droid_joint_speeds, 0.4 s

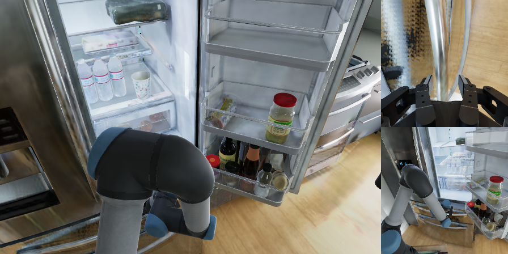R joints -219 -52 127 -167 -63 43, 523 -106 171, 31 34 -89, -93 -8 -36, 42. Camera -122 1 1172, 69 -34 -63, -43 -90 0

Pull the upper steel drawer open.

[0.01, 0.03, -0.01, -0.01, 0.00, 0.02, 0.66]
